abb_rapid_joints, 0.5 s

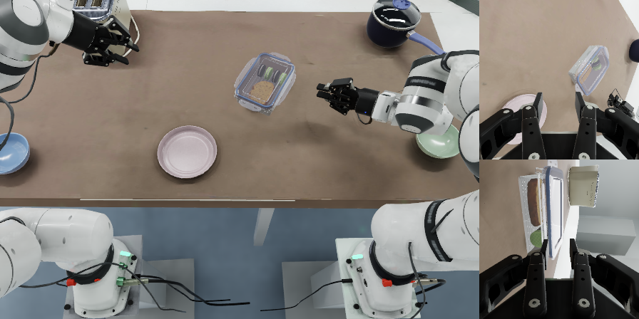R joints -14 -7 8 -157 105 113 120, 466 -240 113, 47 85 -23, 11 20 97, 30. L joints -5 -30 3 -140 -42 120 -5, 453 292 271, 26 -58 -77, 31 -70 64, 45. Camera -167 9 911, 45 0 -89, 1 -100 1
T_ROB_R: MoveAbsJ [-14.2,-6.7,8.0,-156.6,105.4,112.7,120.0], vmax, fine, tool0;
T_ROB_R: g_MoveTo 29.6;
T_ROB_L: MoveAbsJ [-5.3,-30.4,2.8,-139.8,-41.6,119.8,-5.3], vmax, fine, tool0;
T_ROB_L: g_MoveTo 44.7;

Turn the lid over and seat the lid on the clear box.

T_ROB_R: MoveAbsJ [-14.1,-7.5,7.9,-157.0,105.3,112.7,120.4], vmax, fine, tool0;
T_ROB_R: g_MoveTo 29.7;
T_ROB_L: g_MoveTo 45.1;
